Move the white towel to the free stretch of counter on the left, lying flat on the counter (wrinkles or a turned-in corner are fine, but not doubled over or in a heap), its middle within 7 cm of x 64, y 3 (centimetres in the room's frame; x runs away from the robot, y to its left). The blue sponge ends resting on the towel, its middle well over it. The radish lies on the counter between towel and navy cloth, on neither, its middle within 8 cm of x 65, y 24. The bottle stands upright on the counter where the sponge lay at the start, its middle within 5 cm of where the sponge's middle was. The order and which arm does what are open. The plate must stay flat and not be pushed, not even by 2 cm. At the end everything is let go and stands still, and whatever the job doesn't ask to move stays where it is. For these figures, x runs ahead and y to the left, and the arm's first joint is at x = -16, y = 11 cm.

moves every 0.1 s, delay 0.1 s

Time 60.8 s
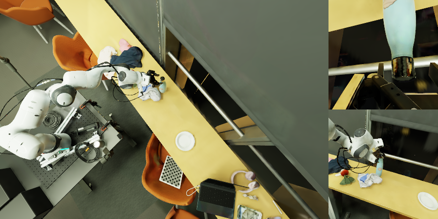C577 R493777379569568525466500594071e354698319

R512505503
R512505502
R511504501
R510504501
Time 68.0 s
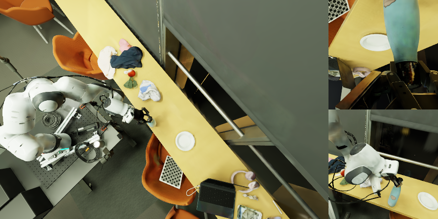C577 R473780295571567480527500596038e355667309

hold
hold
R501499501
R501499501
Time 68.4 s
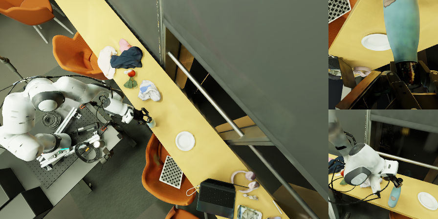C577 R473780295571567480527501596038e355667309

R501499501
R501499501
R501499501
R501499501
R501499501
R501499501
R501499501
R501499501
R501499501
R501499501
R501499501
R501499501500500500530
R501499501500500500530
R501499501500500500530
R499501500500500500521
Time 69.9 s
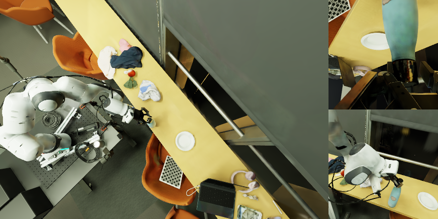C577 R474779295572566480527500596056e355667309

R497504500500500501511
R496505500
R496505500
R496505500
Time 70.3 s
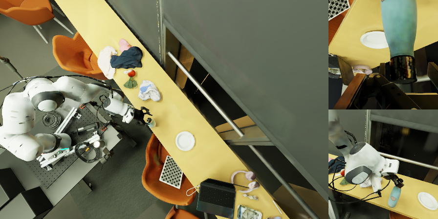C577 R474779295572566480527500596067e355667309

R496505500
R497504499
R498503499
R499501499
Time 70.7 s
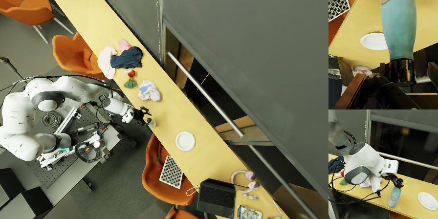C577 R473780295572567480527500596067e355667309

hold
R494489501500500500506
R489478502500500500506
R482465504500500500512
